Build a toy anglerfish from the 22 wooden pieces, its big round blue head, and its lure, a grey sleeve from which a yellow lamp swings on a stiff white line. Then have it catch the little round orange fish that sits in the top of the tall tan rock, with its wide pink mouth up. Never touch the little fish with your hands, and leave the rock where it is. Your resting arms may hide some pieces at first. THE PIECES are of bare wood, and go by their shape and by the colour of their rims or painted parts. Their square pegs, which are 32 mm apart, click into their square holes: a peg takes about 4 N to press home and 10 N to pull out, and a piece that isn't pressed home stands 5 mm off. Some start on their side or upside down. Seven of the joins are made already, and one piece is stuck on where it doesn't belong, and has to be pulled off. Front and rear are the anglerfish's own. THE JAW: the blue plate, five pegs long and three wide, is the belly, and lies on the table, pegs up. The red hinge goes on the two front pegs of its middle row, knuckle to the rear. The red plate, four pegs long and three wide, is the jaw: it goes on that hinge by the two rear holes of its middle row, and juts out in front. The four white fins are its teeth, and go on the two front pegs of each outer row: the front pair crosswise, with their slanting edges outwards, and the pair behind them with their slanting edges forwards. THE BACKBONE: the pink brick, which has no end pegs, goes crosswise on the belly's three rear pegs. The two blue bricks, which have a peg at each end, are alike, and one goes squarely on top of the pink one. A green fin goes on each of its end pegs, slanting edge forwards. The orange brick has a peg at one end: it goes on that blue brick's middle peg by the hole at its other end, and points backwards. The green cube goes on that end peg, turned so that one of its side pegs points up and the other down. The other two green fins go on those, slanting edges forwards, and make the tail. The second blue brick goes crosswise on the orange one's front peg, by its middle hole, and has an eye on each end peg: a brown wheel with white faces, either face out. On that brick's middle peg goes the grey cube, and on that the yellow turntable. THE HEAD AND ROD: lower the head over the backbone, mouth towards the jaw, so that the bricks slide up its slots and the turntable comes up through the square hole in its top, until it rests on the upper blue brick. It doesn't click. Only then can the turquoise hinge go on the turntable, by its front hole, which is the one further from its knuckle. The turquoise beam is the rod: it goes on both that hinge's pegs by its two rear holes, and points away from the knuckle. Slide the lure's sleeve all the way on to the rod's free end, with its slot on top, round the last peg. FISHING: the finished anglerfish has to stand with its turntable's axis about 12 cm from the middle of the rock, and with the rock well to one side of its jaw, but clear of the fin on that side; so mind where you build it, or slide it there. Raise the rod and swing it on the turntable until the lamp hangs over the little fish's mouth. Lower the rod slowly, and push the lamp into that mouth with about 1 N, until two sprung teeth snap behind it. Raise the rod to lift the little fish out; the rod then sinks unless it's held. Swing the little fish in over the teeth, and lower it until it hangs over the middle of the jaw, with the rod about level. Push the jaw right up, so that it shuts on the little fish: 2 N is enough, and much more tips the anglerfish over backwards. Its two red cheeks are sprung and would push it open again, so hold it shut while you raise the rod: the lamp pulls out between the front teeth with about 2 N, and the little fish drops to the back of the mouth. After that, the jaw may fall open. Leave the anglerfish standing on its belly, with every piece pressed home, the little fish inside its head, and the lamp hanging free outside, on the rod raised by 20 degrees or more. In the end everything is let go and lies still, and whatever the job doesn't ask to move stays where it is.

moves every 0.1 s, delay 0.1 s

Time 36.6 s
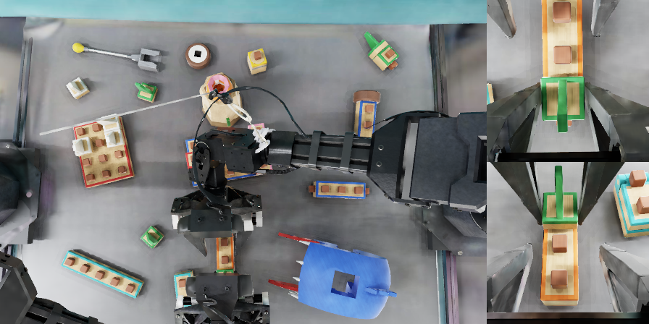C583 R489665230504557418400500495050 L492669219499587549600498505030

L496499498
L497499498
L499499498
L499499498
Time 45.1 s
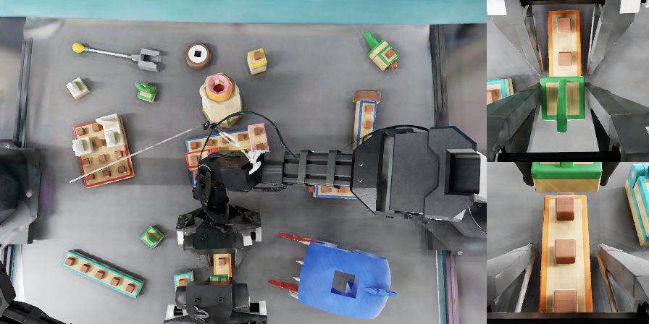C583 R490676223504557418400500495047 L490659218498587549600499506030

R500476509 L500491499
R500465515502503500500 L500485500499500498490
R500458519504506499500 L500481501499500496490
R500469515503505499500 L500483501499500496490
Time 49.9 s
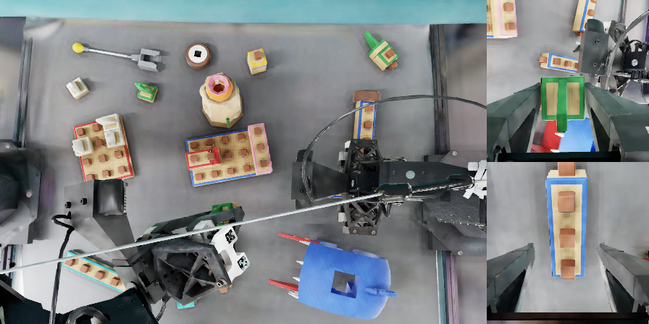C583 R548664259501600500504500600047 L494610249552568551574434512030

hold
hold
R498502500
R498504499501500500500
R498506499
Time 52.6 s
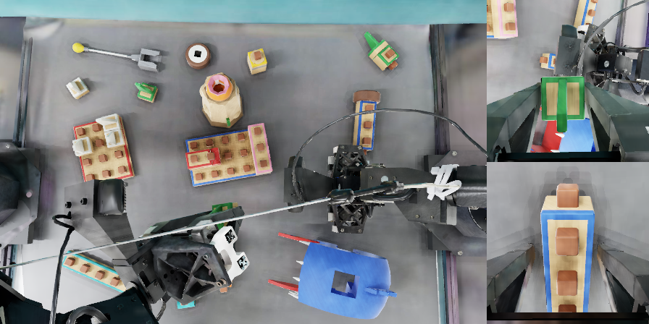C583 R546676259500600501502499600047 L494610249552568551574434512030

R502501500
hold
hold
R500500501501500501460
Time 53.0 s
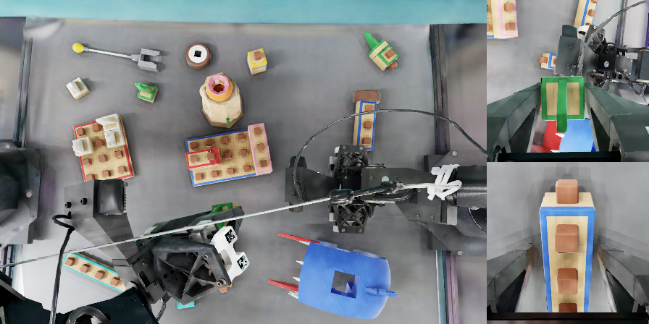C583 R547676259501600501503499600047 L494610249552568551574434512030

R500500501500500501460
R500499500500500500467
R500499500500499500470
R500499500500500500470
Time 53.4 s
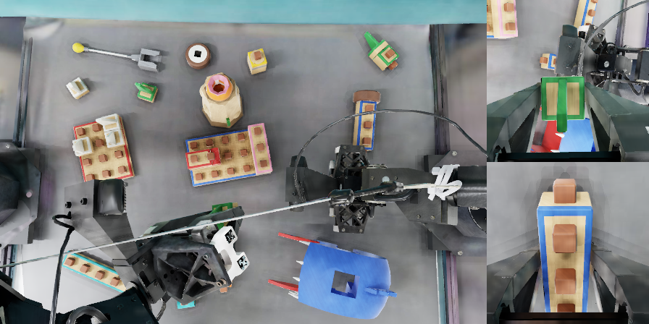C583 R547677259501600502503498600031 L494610249552568551574434512030

R500499500500500500470
hold
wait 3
R499489500
R499478500
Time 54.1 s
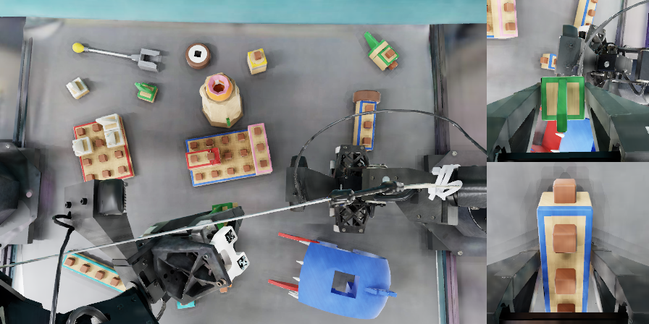C583 R547676259501600502503498600031 L494610249552568551574434512030

R497463500500499506490
R494453500499498513490
R494444500499498517490
R495440500499499518490
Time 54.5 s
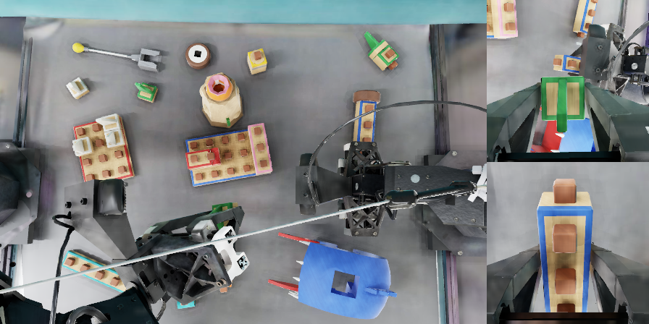C583 R547663259492600501501499600031 L494610249552568551574434512030

R495438500498499519490
R494437501498498520490
R487436500498498520490
R481437498498499520490
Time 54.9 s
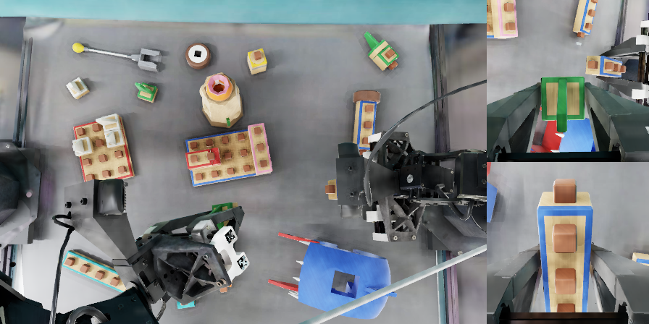C583 R546642258470595498498501600031 L494610249552568551574434512030

R471452494499499518490
R464466492499499516490
R460475490499498514490
R457484488498498514490
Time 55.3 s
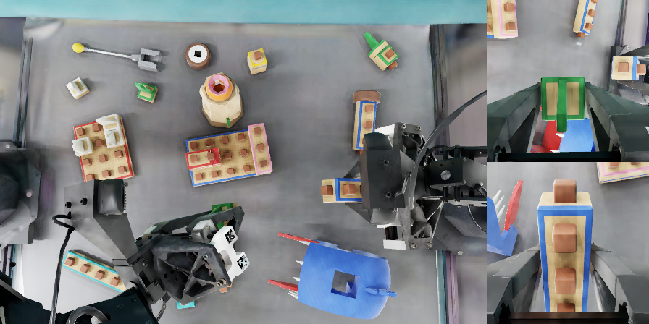C583 R539628257453588496496502600031 L494610249552568551574434512030

R454490487498498514490
R453494487498499514490
R456495487498499513490
R461495489498499512490
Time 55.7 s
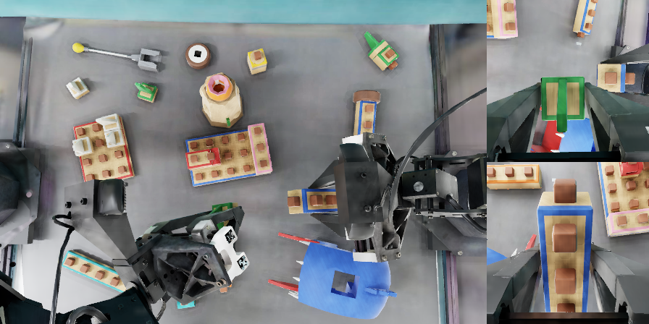C583 R526625253440580494493503600031 L494610249552568551574434512030

R467495491499499510490
R472496492499499508490
R479496494500499506490
R482496495500499505490
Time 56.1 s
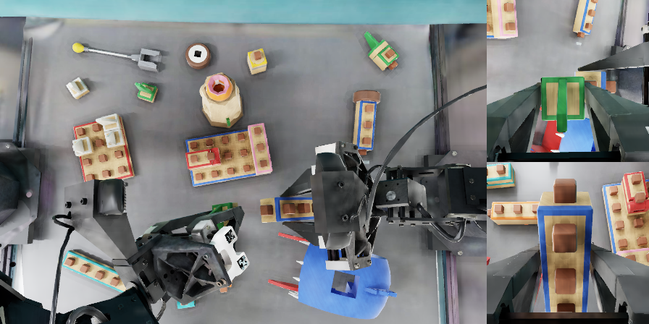C583 R516625250432573492493504600031 L494610249552568551574434512030

R484497495500499505490
R484497495499499505490
R485498495499499505490
R486498496500499504490
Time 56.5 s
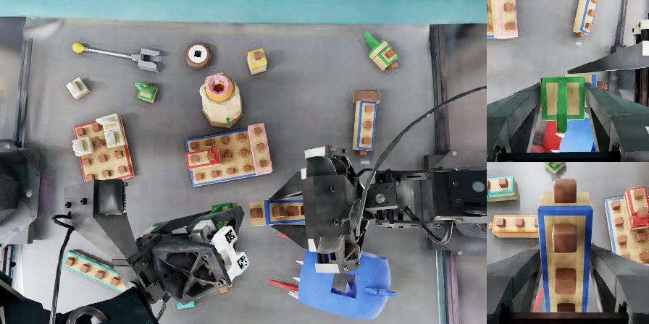C583 R512626249429570492492504600031 L494610249552568551574434512030

R486498495500499504490
R487498495500499504490
R490496497500499503490
R492496498
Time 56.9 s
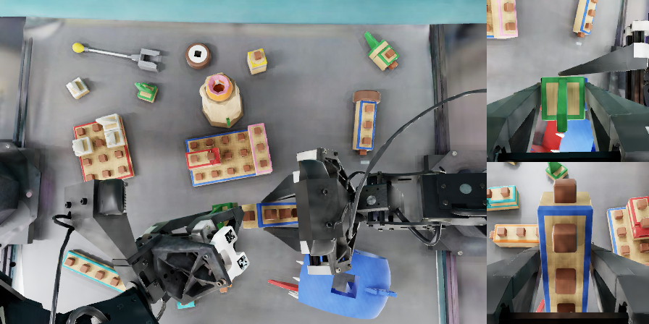C583 R509626248426567491491504600031 L494610249552568551574434512030

R493496498
R494496498
R494496498
R494496498
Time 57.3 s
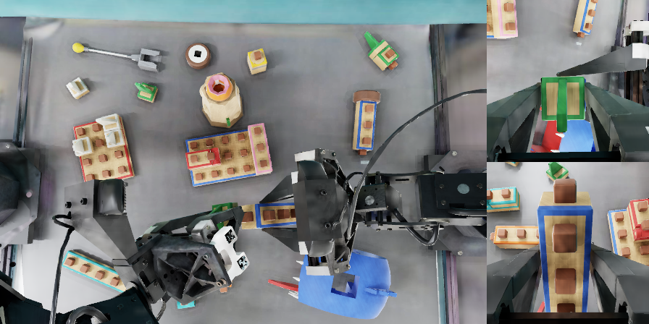C583 R508626248426567491491504600031 L494610249552568551574434512030

R496497498
R498498499
hold
hold
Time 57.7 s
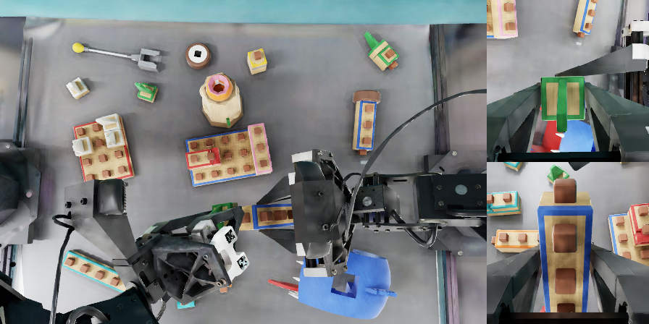C583 R507625247426566490490504599031 L494610249552568551574434512030

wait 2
L501499498
L502500497
L504500497
L505501497
L505502498
L505502498
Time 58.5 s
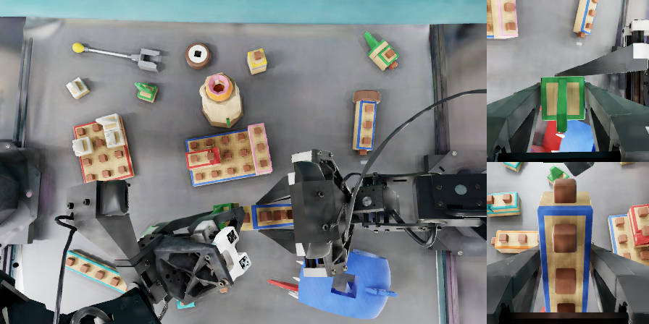C583 R507625247426566490490504599031 L495610249552568552575434512030

L505502498
L506501498
L505500499
L504499498
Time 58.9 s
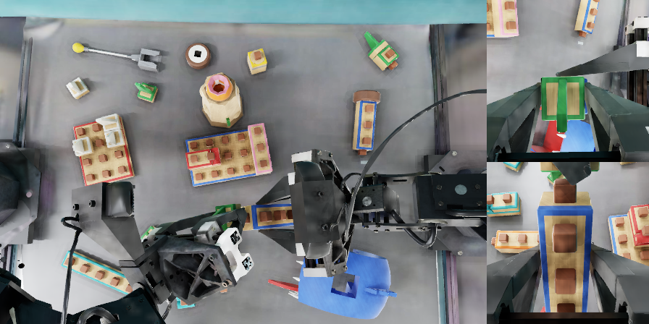C583 R507625247426566490490503599031 L495611248552568552575435512030

L503499499
L503499499
L503499499
L503499499
L503499499
L502499500
hold
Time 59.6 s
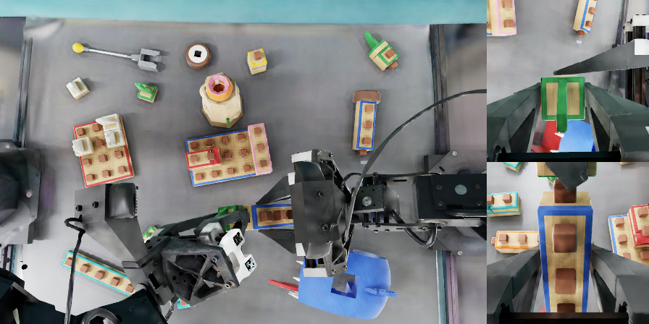C583 R507625247426566490490503599031 L496611248552568551574434512030

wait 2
L501500500
L502502500
L502503500
L502502500
hold
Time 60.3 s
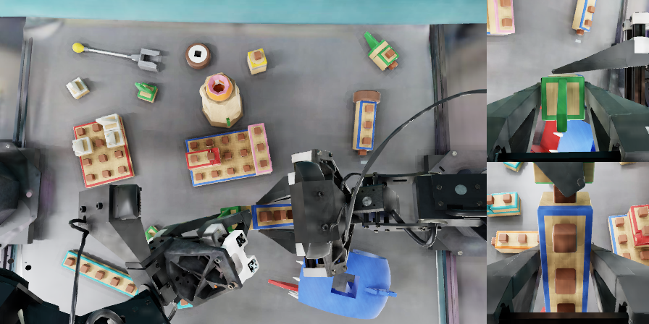C583 R507625247426566490490503599031 L497612248552568551574434511030

L501501500
L501501501
L502501501
L502502501
L502504501
L501503500
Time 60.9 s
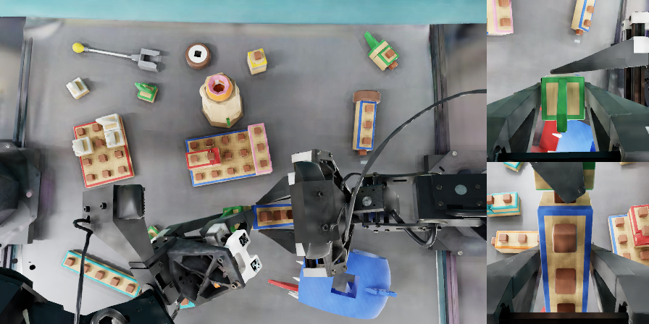C583 R507625247426566490490503599031 L498612248552568552574434511030

L500502500
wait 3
R497496500500501502490 L502505500
R495490501500501504490 L504509501
R491483502499502507490 L506513500
